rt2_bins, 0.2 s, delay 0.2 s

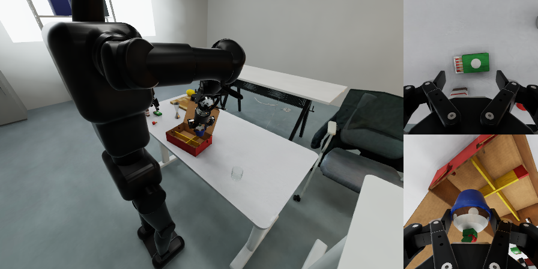R 369 -31 108, 22 38 -90, -88 48 -1, 60. L 355 468 53, 18 0 -98, 2 -100 0, 86. Camera -128 -590 602, 55 60 -58, 74 -67 1

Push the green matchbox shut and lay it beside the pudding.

0 128 128 128 128 128 128 199 128 128 128 128 128 128 0
